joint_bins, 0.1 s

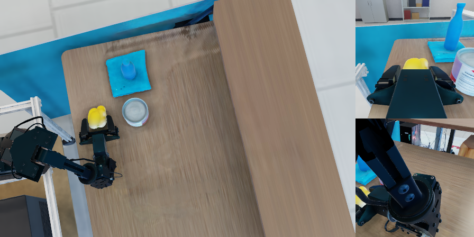R joints -29 21 47 56 87 -160, 195 42 31, -2 97 -25, 100 2 -1, 49. Camera 357 -239 1318, 3 20 -98, 99 -15 0

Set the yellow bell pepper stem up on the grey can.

128 128 128 128 128 128 253
